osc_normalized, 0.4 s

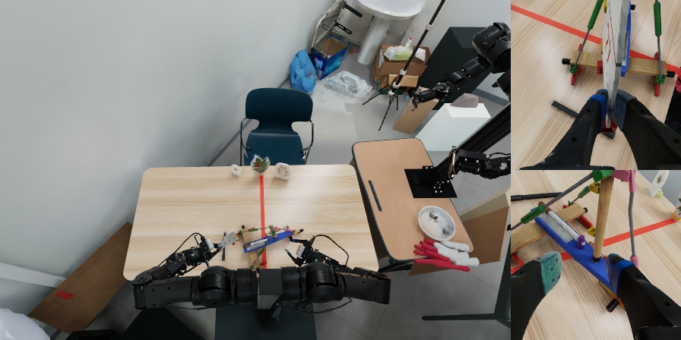R 187 -117 166, 56 76 -34, 83 -51 23, 37. L 189 177 169, 39 -78 -49, -90 -44 -1, 3. Camera -97 46 1329, 49 -3 -87, -4 -100 1

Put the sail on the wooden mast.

[0.000, 0.003, 0.002, 0.000, 0.006, 0.004, 0.19, 0.013, -0.264, -0.018, -0.098, -0.010, -0.177, 1.00]
